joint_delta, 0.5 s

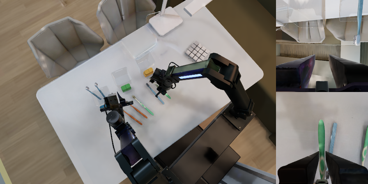R joints 21 135 75 -30 -4 17, 336 -91 70, -8 10 -99, -8 99 10, 12. L joints -6 124 48 52 23 9, 489 154 212, 80 -45 -38, 48 88 -3, 24. Camera 285 172 1032, 16 -14 -98, -67 -74 0

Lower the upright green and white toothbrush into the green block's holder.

R500360350686426367488 L480430444490586529501
